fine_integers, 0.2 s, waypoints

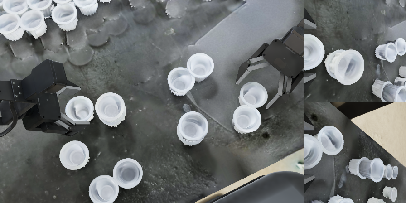R 294 -279 53, -29 71 -64, 93 37 0, 73. L 421 68 52, -9 -64 -77, -99 13 0, 73. Camera 162 21 753, 28 -13 -95, -42 -91 0
29408,-27872,5285,-13161,-19390,-6151,7277,42114,6838,5190,16780,-19177,6115,7272

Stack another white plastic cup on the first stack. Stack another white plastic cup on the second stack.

29227,-27788,4885,-13241,-19405,-6053,4438,42029,6657,4790,16779,-19106,6233,4526
